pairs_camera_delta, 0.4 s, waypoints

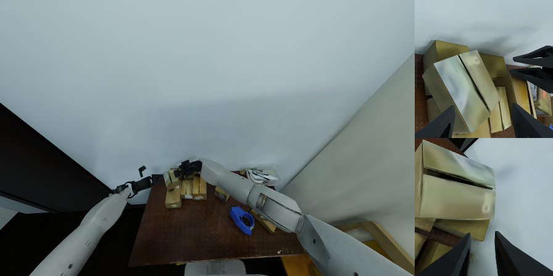R -198 231 828, -74 32 59, -34 -94 9, 24. L -315 263 765, 57 -8 82, 74 -39 -56, 55. Base. Camera 932, 0 -74 -67

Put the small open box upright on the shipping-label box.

R: position x=-5 y=+14 z=+18 rotation rx=+0.6 ry=-0.3 rz=+0.1 grip=-1 | L: position x=-1 y=+17 z=+19 rotation rx=+0.0 ry=-0.5 rz=+0.6 grip=+1 | base forward=+0 left=+0 turn_left=+0.0
